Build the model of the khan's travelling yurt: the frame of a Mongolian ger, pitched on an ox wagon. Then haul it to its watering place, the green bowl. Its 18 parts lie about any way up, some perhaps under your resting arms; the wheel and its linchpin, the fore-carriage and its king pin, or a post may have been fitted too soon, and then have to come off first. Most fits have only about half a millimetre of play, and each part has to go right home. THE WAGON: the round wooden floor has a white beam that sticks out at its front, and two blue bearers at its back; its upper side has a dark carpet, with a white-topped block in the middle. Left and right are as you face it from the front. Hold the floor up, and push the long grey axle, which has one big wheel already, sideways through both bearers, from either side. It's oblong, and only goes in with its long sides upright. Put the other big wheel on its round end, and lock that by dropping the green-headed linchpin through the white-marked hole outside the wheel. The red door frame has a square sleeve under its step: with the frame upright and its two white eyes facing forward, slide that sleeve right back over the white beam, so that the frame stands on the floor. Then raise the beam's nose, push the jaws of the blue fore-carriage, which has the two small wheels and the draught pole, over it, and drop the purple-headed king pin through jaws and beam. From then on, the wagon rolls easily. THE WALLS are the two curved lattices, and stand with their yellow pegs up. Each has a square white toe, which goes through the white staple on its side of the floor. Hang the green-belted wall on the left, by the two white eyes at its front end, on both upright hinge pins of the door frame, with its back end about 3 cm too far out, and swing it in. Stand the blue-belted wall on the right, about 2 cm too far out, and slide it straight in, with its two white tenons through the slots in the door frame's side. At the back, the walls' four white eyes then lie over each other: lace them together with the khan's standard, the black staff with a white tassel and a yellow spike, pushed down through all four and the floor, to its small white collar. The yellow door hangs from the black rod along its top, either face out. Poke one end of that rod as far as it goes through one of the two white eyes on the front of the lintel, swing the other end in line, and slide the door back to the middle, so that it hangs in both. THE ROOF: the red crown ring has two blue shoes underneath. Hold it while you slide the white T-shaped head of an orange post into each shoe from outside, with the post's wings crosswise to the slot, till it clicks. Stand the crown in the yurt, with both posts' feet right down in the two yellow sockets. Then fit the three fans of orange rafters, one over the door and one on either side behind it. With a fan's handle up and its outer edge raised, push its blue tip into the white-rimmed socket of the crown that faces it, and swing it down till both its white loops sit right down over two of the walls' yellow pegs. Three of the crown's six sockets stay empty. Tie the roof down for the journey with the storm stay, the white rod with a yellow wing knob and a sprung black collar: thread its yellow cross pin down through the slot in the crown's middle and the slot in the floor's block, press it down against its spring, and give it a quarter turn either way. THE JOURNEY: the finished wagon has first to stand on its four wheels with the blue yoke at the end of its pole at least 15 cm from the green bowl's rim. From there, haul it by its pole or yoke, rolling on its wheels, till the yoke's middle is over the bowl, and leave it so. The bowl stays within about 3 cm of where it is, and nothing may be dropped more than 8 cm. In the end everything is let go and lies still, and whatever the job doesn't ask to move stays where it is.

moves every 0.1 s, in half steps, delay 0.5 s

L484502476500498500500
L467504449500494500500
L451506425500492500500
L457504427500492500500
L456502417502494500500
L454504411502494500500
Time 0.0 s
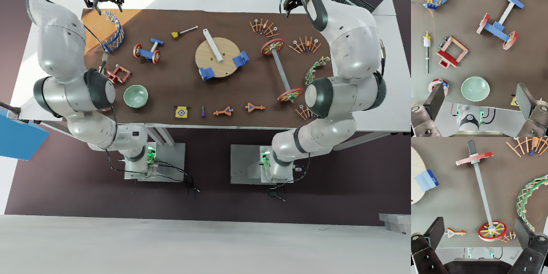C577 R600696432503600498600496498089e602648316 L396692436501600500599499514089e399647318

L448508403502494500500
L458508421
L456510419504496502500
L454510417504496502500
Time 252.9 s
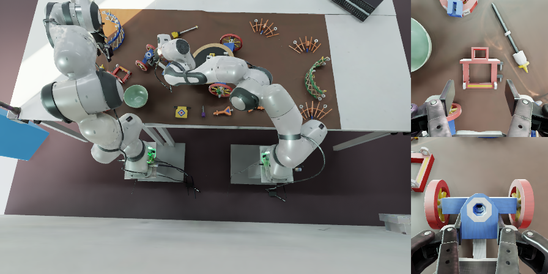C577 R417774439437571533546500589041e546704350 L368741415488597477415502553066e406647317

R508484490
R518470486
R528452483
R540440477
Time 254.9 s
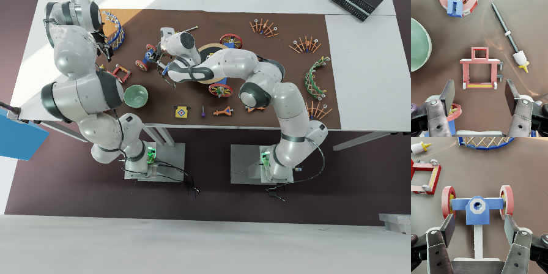C577 R425759435438571534547500588067e553687347 L368741415488597477415502553066e406647317

R496500506
R496500506
R496500504
R494500504
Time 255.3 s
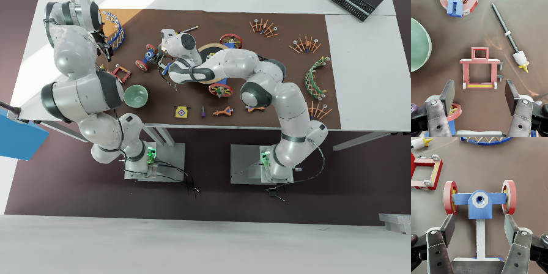C577 R425760434438571533547500588067e553686347 L368741415488597477415502553066e406647317

R494500504
R494500504
R494500504
R522486502496496490500 L496524494
R550476499492494480500 L494546488
R576464496489492470500 L490568484
R596452490487490466506 L488586484
R604448484487488464506 L486594484
R606454478487488464506 L484592484
R611466474485488462500 L484592482
R613474472485488460500 L482590482502500506500
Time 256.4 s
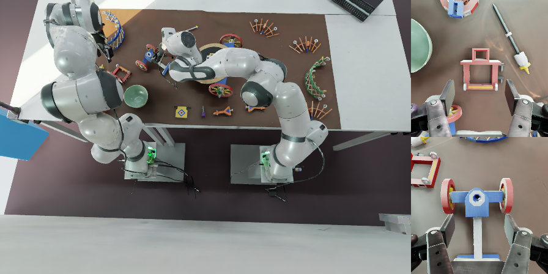C577 R430758436443577530546499589067e556683347 L367745413489596476415503553066e405647317

R609478472487488462500 L480586484502500506500
R608478478487488462507 L480564490502500508500
R612478482487488462507 L484540496504500508500
R608482488489490462506 L486522500504498510500
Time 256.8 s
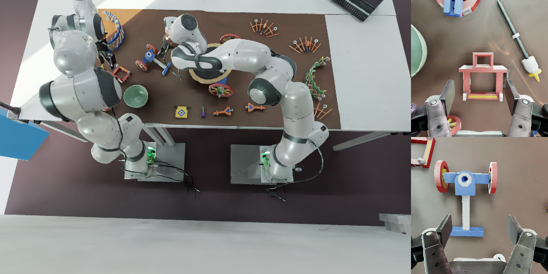C577 R444750435456587522542498591073e561676345 L367757410491597476415505553066e403647319

R612484494489490462500 L486512502504498510500
R616488496491490460500 L486510500504498510500
R612490500493490460500 L486510500504498510500
R616492500493490458500 L490510498502498508500
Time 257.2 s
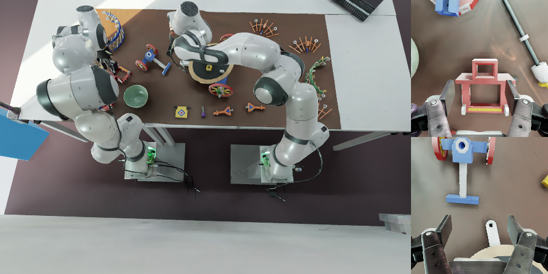C577 R456748432469594514537499593080e564672344 L366765408492597476416506554066e402648320

R618494500491490458500 L494506498
R614494500493490460500
R614502502493490460500
R608510504493490462500
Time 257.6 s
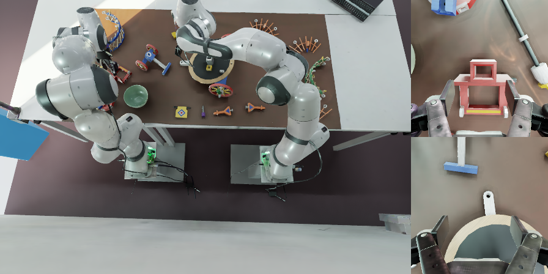C577 R469746430484599505533500595080e566671343 L365765409490597477416504554066e401648320

R602514504493492464500
R578510508497494472500
R564516511498496478500
R554520511500496480500
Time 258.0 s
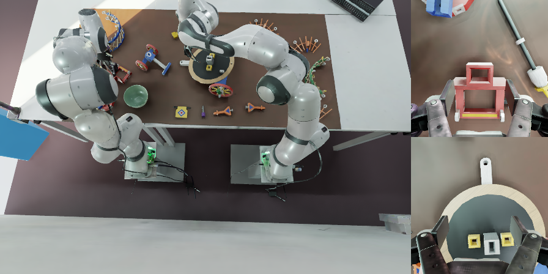C577 R483746429500600499528501596080e567671344 L364766409488597477415502553066e401648321

R552524511500496482500
R550524509500498482500
R550520507500498484500
R550518505500498484500
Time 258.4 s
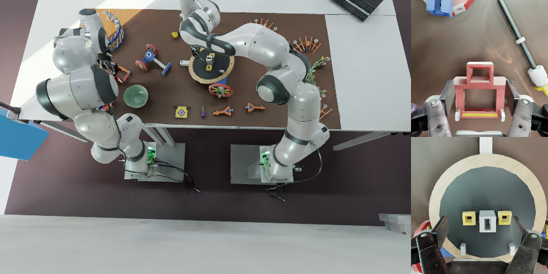C577 R492748428512599495525502597080e567671344 L364766409488597477415502553066e401648321

R550514505502498484500
R550514503502496484500
R550514503502496484500
R546510503502498486500
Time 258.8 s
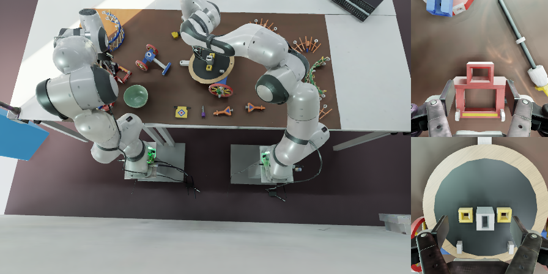C577 R495752428515599494524502597080e567672345 L364766409488597477415502553066e401648321

R542506503502498488500
R538502505502498488500
R536500505502498488500
R536500505502498490500
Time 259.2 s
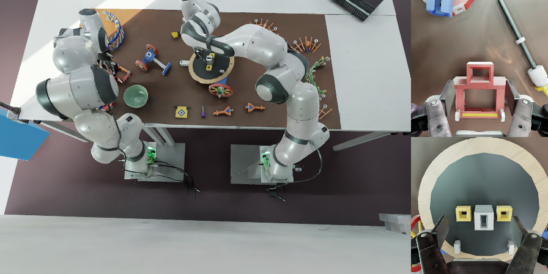C577 R497754428518598493523502597080e566673345 L364766409488597477415502553066e401648321

R536500505502498490500
R530500505502498492500
R522498500502500494500
R514494496
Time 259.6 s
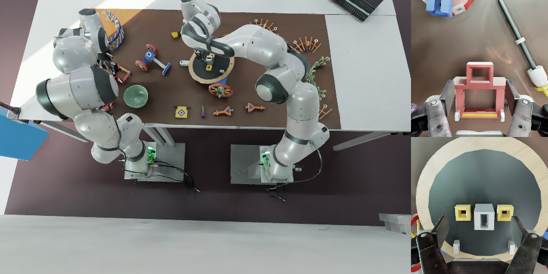C577 R498755428518598493523503597080e567673345 L364766409488597477415502553066e401648321

R508492494
R504492494
R502494496
hold
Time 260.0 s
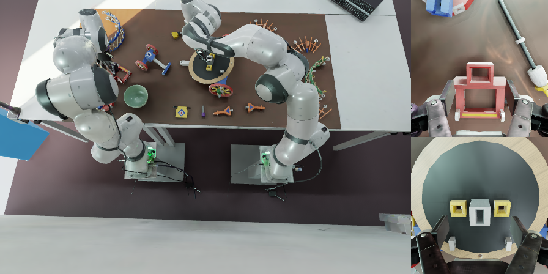C577 R501755429522597494523501597080e567672345 L364766409488597477415502553066e401648321

hold
hold
R498504502
R496502502
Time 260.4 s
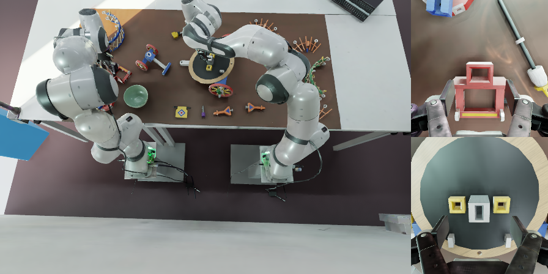C577 R502754429523597494522500597080e567672345 L364766409488597477415502553066e401648320

R496502502
R496502502
R496502504
R496502502
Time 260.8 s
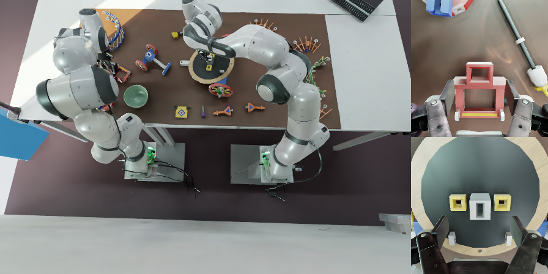C577 R503754428523597494522500597080e567671344 L364766409488597477415502553066e401648320

R496502502
R496502504 L498518496
R496502504 L496532492
R496502504 L496542490
R496502502 L496550490
R496502502 L498546496
L500546498
L500542500
L500542500
L500542500
L500544500
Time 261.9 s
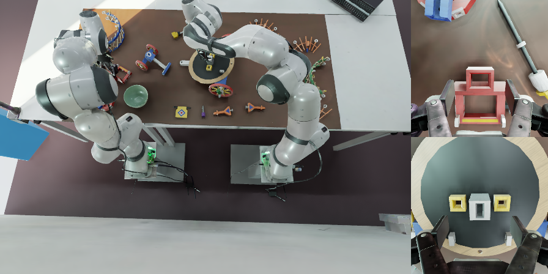C577 R502754429523597495523500597080e567671344 L363769407487596476416502554066e401648321

L500542500
L500538500
L500532502
L502526502
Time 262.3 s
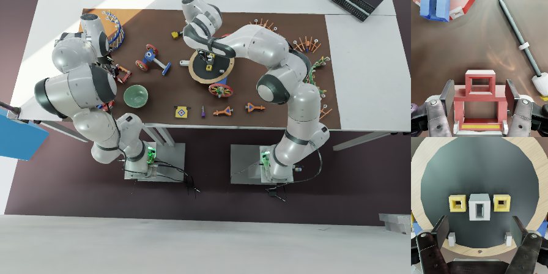C577 R502754429523597495523500597080e567671344 L363772406487596476416502554066e400648322

L502524504
L502522504
L502522504
L502520502
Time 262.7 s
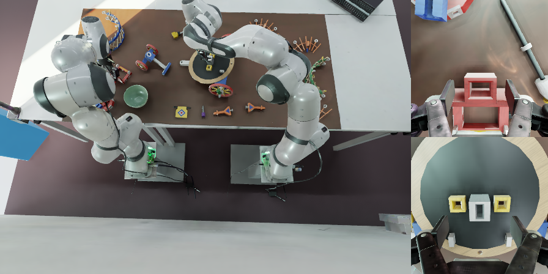C577 R502755429523597494523500597080e567671344 L363774406487596476416502554066e399648323

L502516500
L500508500
hold
hold
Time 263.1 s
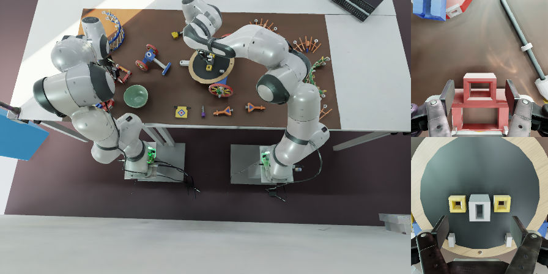C577 R502755429523597494523500597080e567671344 L363775406487596477416502554066e398648323

L500496500
L502496502
L502496502
L502496500
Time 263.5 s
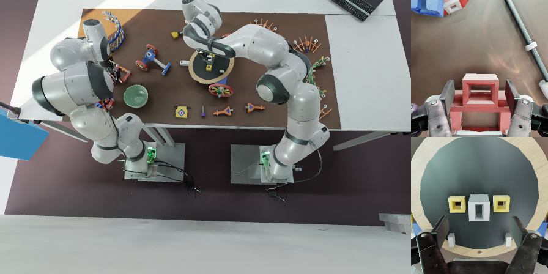C577 R502755429523597495523500597080e567671345 L363778406488597477415502553066e397648324

L500496500
L500496500
L500496500
L500496500
L500496500500500500460
L498496500500500500460
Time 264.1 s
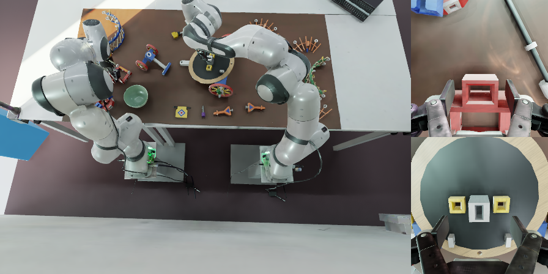C577 R502755429523597495523500597080e567672345 L363778406488597477415502553066e397648324

L498496500500500500460
L500496500500500500460
L500496500500500500460
L500496500500500500460
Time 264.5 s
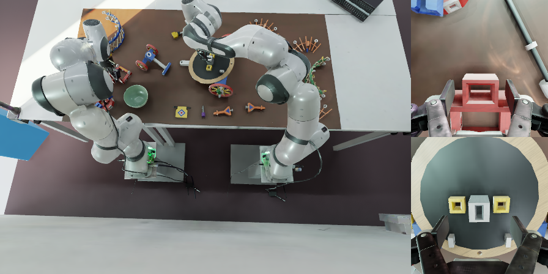C577 R502755429523597495523500597080e567672345 L363778406488597477415502553064e397648324

L500496500500500500460
hold
hold
hold
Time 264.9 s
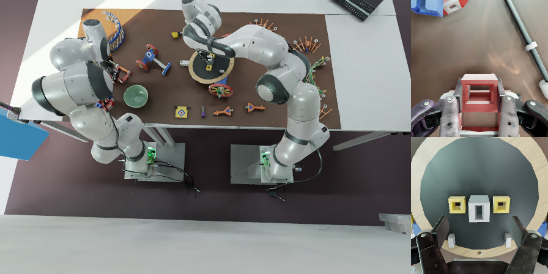C577 R502755429523597495523500597080e567672345 L363778406488597477415502553041e397648324

hold
hold
hold
R504516498
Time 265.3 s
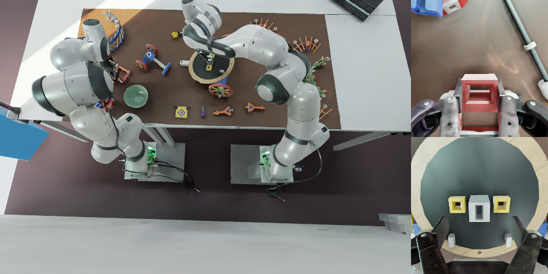C577 R502755429523597494523500597080e567672345 L363777406488597477415502553041e397648324

R508530498
R510542498
R512546498
R510538500
R512532502
R514526502
R514526502
R514526502
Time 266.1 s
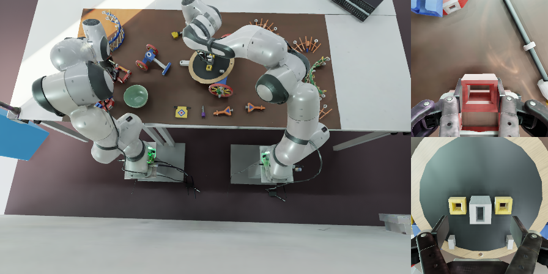C577 R502758428523597493523501597080e567672345 L363777406488597478415502553041e397648324

R514528502
R514526502
R514522502
R512516502
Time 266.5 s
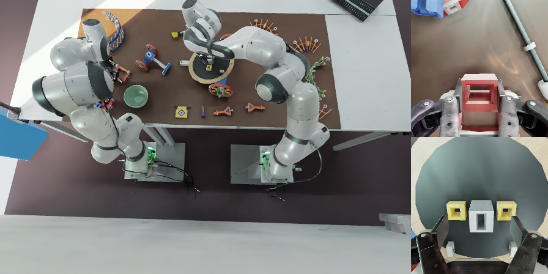C577 R503761428523597493523502597080e567673346 L363777406488597477415502553041e397648324

R512512502
R512508504
R510508504
R512506502
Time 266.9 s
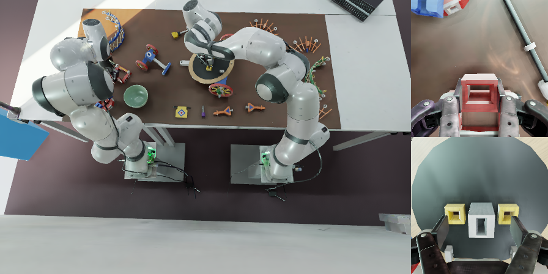C577 R503764428523597493523502597080e567673346 L363777406488597477415502553041e397648324

R510500500
R510494498
R506490496
R504492496
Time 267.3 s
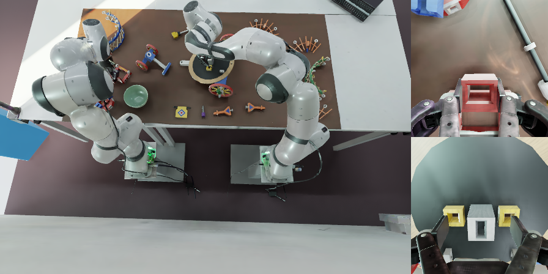C577 R504766428522597493523501597080e567672346 L363777406488597477415502553041e397648324

R502496498
hold
R500504502
R498504504
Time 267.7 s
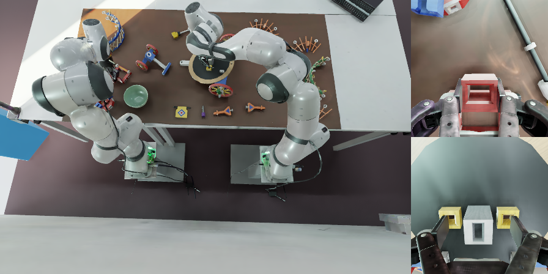C577 R505766428522597494523501597080e568672345 L363777406488597477415502553041e397648324

R498502504
R498502504
R496502504
R496502504
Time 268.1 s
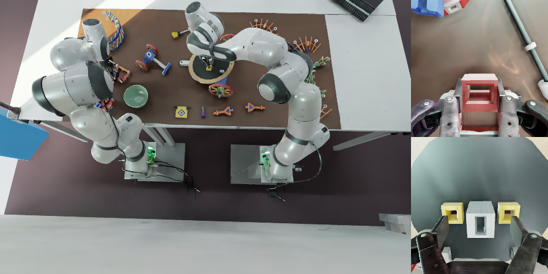C577 R505765428523597494523500597080e569671345 L363777406488597477415502553041e397648324

R496502504
R496502504
R496502504500500500460
R496502504500500500460
R496502504500500500460
R496502502500500500460
R496502502500500500460
R496500502500500500464
R496500502500500500468
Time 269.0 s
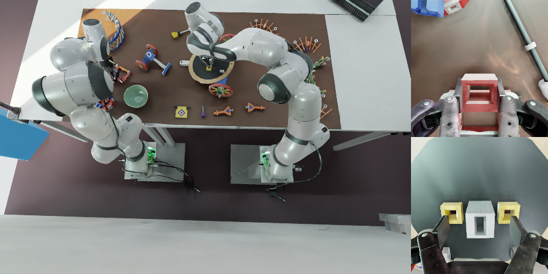C577 R505765428523597495523500597062e569671345 L363777406488597477415502553041e397648324

R496500502500500500468
R498500502500500500468
hold
hold
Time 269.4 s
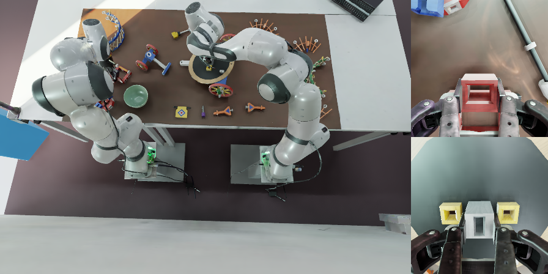C577 R505765428523597495523500597034e568671345 L363777406488597477415502553041e397648324

hold
R518468500498492502490
R534436499498484506490
R560414499498470510490
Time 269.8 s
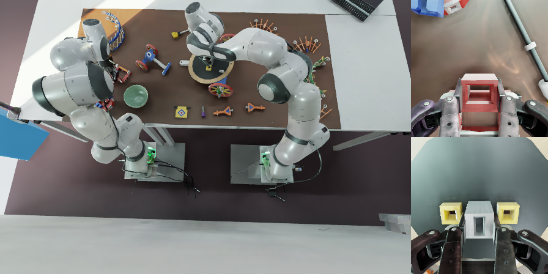C577 R505765428523597495523500597034e568671345 L363777406488597477415502553041e397648324

R584396498498462514490
R602398488498456518490
R611412474498454522490
R589438462498464520490
R589458456498462520490
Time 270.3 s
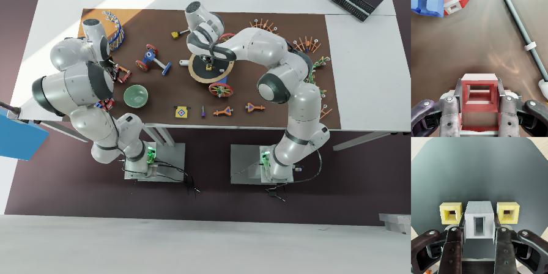C577 R507762431522598496516501599034e571669344 L363777406488597477415502553041e397648324

R589474454498458520490
R567480457498466516490
R571490461498468516490
R565496463500472516490
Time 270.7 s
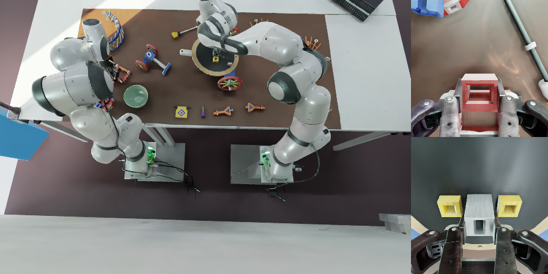C577 R520752434515599499496502600034e579662339 L363777406488597477415502553041e397648324

R559498467500472518490
R551502469500476516490
R541506469500482514490
R531510469500486512490
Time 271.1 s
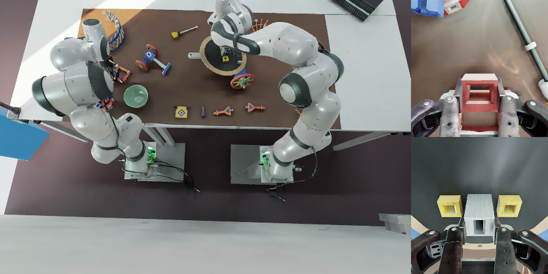C577 R529753433510599499481503598034e585657334 L363777406488597477415502553041e397648324

R525512470500488510490
R521510472500490510490
R521506472500492510490
R521504472500492510490
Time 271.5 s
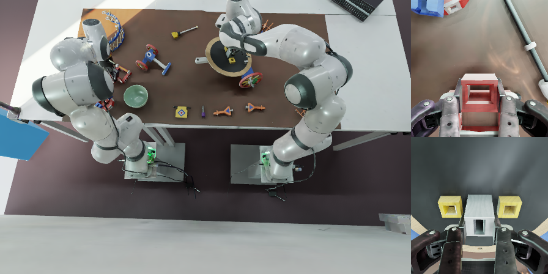C577 R536755432506600499470502595034e588655331 L363777406488597477415502553041e397648324

R523504474500492510490
R521500474500494510490
R519496474500496508490
R515490474500498508490
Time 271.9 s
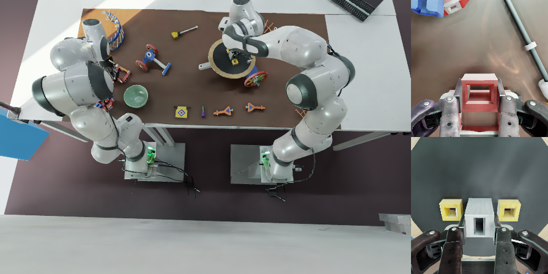C577 R538759432504600500465502594034e589654331 L363777406488597477415502553041e397648324

R513488474500498508490
R513486474500498508490
R513486474500498508490
R514486476
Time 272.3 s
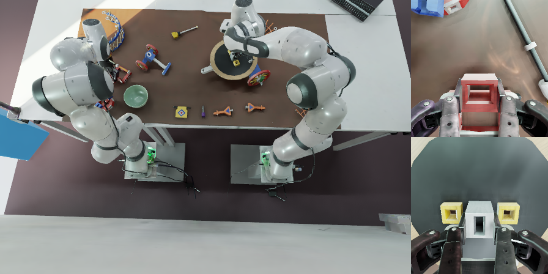C577 R539761432503600500463502593034e589654331 L363777406488597477415502553041e397648324

R512490478
R508492484
R502494492
R498494498
